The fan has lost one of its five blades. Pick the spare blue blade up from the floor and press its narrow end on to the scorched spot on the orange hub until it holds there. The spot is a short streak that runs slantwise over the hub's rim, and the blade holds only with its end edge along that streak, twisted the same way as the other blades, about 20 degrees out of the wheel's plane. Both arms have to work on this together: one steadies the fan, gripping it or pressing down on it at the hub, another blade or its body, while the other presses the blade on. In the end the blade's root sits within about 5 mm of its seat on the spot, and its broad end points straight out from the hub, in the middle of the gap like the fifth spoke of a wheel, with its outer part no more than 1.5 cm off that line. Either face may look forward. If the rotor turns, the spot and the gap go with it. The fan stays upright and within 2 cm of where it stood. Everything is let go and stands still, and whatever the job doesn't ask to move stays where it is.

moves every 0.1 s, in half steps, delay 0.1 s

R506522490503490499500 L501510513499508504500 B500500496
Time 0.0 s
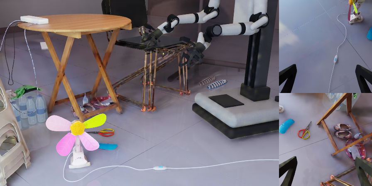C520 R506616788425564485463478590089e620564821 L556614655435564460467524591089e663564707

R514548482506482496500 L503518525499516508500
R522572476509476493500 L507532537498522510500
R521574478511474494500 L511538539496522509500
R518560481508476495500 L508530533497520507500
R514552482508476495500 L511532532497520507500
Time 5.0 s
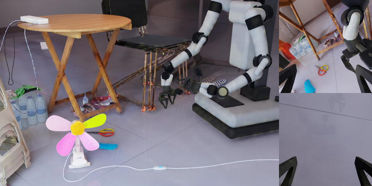C520 R549710755517598489446499416089e599605795 L561660722423506564557553563089e672620701

R507504498
R503504499
R502504501
R503504499
R503502497
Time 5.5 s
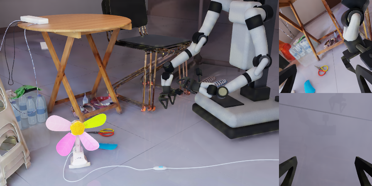C520 R549711755517598489446500416089e599605795 L561659722424506564557553563089e672619701

hold
hold
B505500501
B510500502
B515500502
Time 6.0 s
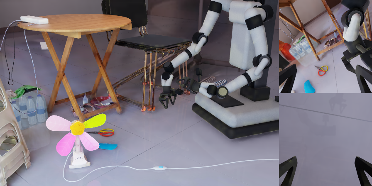C520 R549711755518598489446500416089e599606795 L561659722424506564557553563089e671619701

B520499503
B522499503
B523499503
B523499502
B523499502
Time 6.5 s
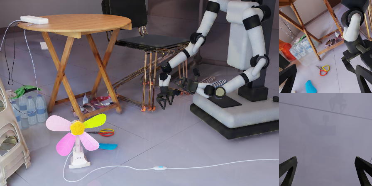C520 R545711753518598489446500416089e595606793 L556659720424506564557553563089e667619700

B523498503
B523498503
B522498503
B522498503
B522498503
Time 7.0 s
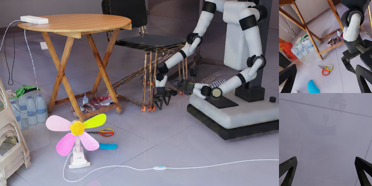C520 R539710750518598489447500415089e589606790 L551659717423506564557553563089e662619697

B523498503
B523498503
B523499503
B523499503
B523499503
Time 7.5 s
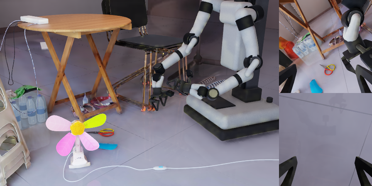C520 R534710747518598489448500415089e583606788 L545659714423506563556553564089e657619695

B523499502
B523498503
B523498503
B523498503
B523498503
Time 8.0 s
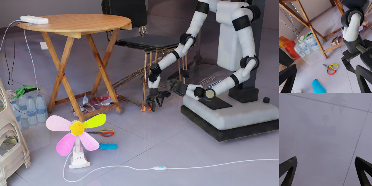C520 R528710744518598489448500414089e577606785 L540659711422506562556553564089e651619693

B523498503
B523499503
B523499503
B522499502
B522499503
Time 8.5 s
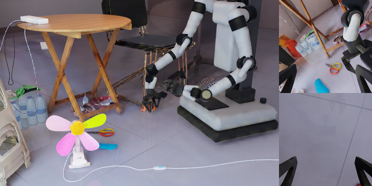C520 R522710741518598489449500414089e571606782 L535659708422506562555553564089e646619691

B522498503
B523498503
B523498503
B523498503
B523499503
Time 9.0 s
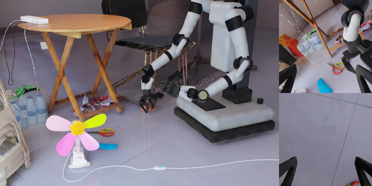C520 R517710738518598490450500414089e565606780 L529659705421506561555553565089e641619689

B523499502
B523499503
B523499503
B523499503
B523499503
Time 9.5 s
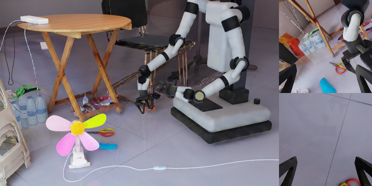C520 R511710734518598490450500413089e559606777 L524659702421506561554553565089e636619687

B523499503
B523499503
B523499503
B523499502
B522499503
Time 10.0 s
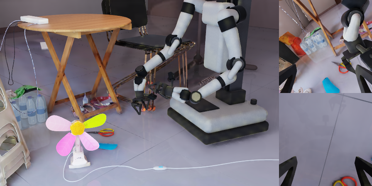C520 R505710731518598490451500413089e553606774 L519659699420506560554553566089e630619684

B522499503
B522499503
B523499503
B523499503
B523499503
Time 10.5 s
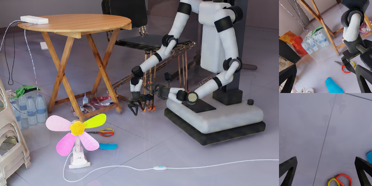C520 R500710728518598490452500413089e547606771 L513659696420506559553553566089e625619682

B523499503
B523499503
B523499503
B523500502
B523500502
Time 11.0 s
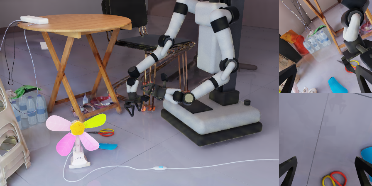C520 R494710725518598490452500412089e541606768 L508659692419506559553553567089e620619680

B523500503
B523500503
B523500503
B523500503
B523499503
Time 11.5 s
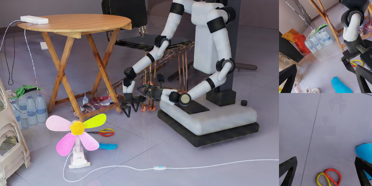C520 R489710721518598490453500412089e535606765 L503659689419506558552553567089e615619677

B523499503
B523499503
B523500503
B522500503
B522500503
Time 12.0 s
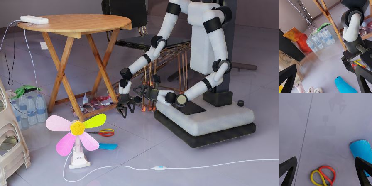C520 R483710718518598490454500411089e530606762 L497659686418506558551553567089e609619675

B522500503
B523499503
B523499502
B523499502
B523500503
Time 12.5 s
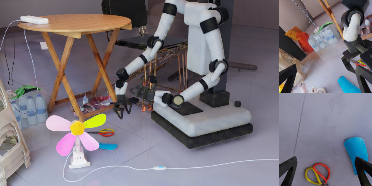C520 R478710715518598491454500411089e524606759 L492659683418506557551553568089e605619673

B523500503
B523500503
B523500503
B523499503
B523499503
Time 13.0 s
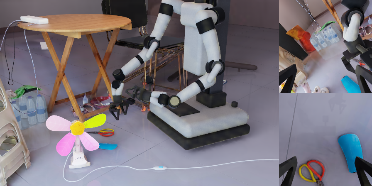C520 R472710711518598491455500411089e518606756 L487659679418506556550553568089e599619670

B523499503
B523500503
B523500503
B523500503
B523500503
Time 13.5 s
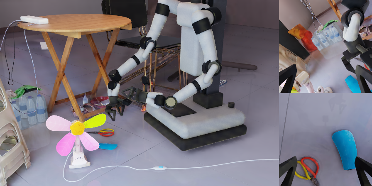C520 R467710707519598491456500410089e512606753 L482659676417506556550553568089e594619667

B523499503
B523499502
B523499503
B523500503
B523500503
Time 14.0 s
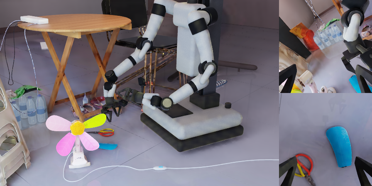C520 R462710704519598491456500410089e507606749 L477659672417506555549553569089e589619665

B523500503
B523499503
B523499503
B523499503
B522500502
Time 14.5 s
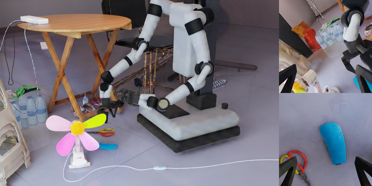C520 R456710700519598491457500410089e501606746 L472659669416506554549553569089e584619662

B522500503
B522500503
B523499503
B523499503
B523499503
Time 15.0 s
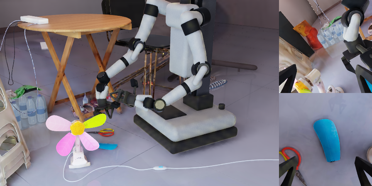C520 R451710697519598491458500409089e496606743 L467659665416506554548553570089e579619660

B523499503
B518500502
B513500501
B508500500
B506500500
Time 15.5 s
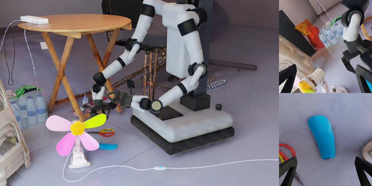C520 R447710694519598491458500409089e491606740 L463659662416506553548553570089e575620657

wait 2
R494530503503494504500
R489554508502492513500
R496548495500494504500 L502508501
R497560496501492503500e504552489 L506520501
R489568503502490513500 L507514504
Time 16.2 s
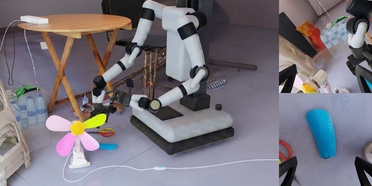C520 R445717695514599495462500407089e492612739 L462658662416506553548554569089e578624655

R491552495499492506500 L500496504
R498532495e499536490 L498494503
R492546498502494505500 L501494503
R485558498503490515500 L503488504
R491548491501492507500 L501490503
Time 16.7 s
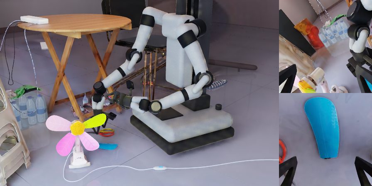C520 R441728697507600498468500405089e492621738 L462660662416506554548553569089e583631652

R498534495
R494540499501494503500
R489544499502492505500 L499486502
R490548501501494507500 L499488502
R493542501501494507500
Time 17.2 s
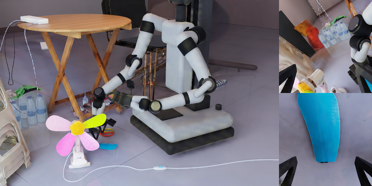C520 R440736696503600499473500404089e491630737 L462660663416506554548553569089e586638649

R492528502 L500492500
R491522504 L499484502
R491520504500498504500 L499490502
R491522504 L500494500
R492520502500498504500 L500494500
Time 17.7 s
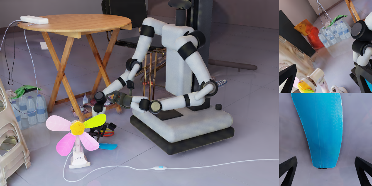C520 R439742696500600500476500403089e492636737 L462660662416506554548553570089e588641647

R496522503 L502496501
R497520501501498503500
R500518500 L499496502
R500512500
R501506498
